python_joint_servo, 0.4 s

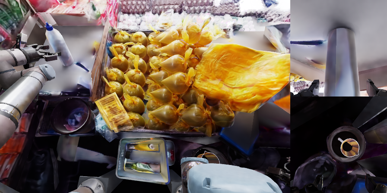R joints 0 -100 130 -120 -88 -59, 143 -614 125, 3 -1 -100, 50 87 1, 79. L joints 112 -56 87 -166 -125 37, 751 523 234, 75 -34 -57, 46 88 8, 87. Camera 227 -56 821, 38 5 -92, 4 -100 -4
right.servo_j([0.002, -1.746, 2.269, -2.090, -1.543, -1.032])
right.gripper.move(0.079)
left.servo_j([1.947, -0.974, 1.514, -2.891, -2.190, 0.646])
left.gripper.move(0.087)

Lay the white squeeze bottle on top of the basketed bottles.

left.servo_j([1.915, -0.911, 1.476, -2.932, -2.166, 0.617])
left.gripper.move(0.088)
